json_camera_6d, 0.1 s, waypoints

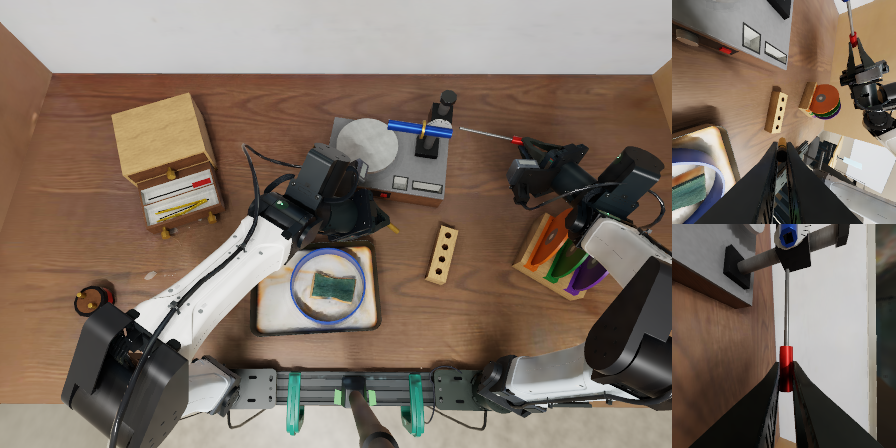R 370 -152 705, -40 -72 57, 5 -64 -77, 14. L 84 -6 658, 76 8 64, 64 -24 -73, 9. Camera 786, 0 -34 -94
{"right": {"position": [0.370, -0.152, 0.705], "rotation": [-0.916, 0.278, -0.291, 0.051, -0.638, -0.769], "gripper": 0.014}, "left": {"position": [0.084, -0.006, 0.658], "rotation": [-0.097, -0.966, 0.240, 0.639, -0.245, -0.729], "gripper": 0.009}}

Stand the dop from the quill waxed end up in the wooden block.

{"right": {"position": [0.370, -0.152, 0.705], "rotation": [-0.916, 0.278, -0.289, 0.053, -0.630, -0.775], "gripper": 0.000}, "left": {"position": [0.111, 0.052, 0.667], "rotation": [0.097, -0.995, 0.011, 0.820, 0.074, -0.568], "gripper": 0.000}}
